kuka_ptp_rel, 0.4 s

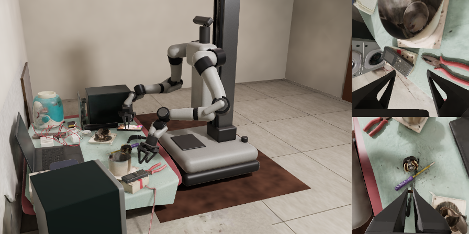R joints 11 35 -11 -126 -33 37 -72, 463 -132 132, 18 47 -87, 95 -31 3, 12. L joints 3 46 -23 -120 -14 65 -22, 477 263 102, 44 11 -89, -63 -67 -39, 73. Torso joints 158. Base. Camera 882 1694 873, -35 -87 -34, -93 37 0

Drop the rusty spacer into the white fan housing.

R: PTP_REL {A1 -0.79, A2 -6.84, A3 -4.04, A4 1.93, A5 -1.29, A6 2.24, A7 4.12}
R: GRIP(0.0)
L: PTP_REL {A1 -3.03, A2 3.92, A3 -6.24, A4 -0.17, A5 -3.28, A6 -1.94, A7 -2.01}
L: GRIP(73.7)
